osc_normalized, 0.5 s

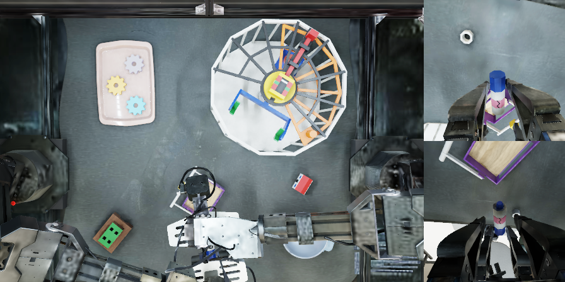R -123 7 127, -27 0 -96, 17 -99 -4, 38. L -186 -5 101, 0 1 -100, -17 99 1, 22. Camera 113 0 897, -3 -1 -100, 0 -100 1

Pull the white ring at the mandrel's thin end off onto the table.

[-0.023, -0.002, -0.082, -0.027, -0.010, 0.014, -0.21, 0.000, 0.000, 0.000, 0.000, 0.000, 0.000, 1.00]
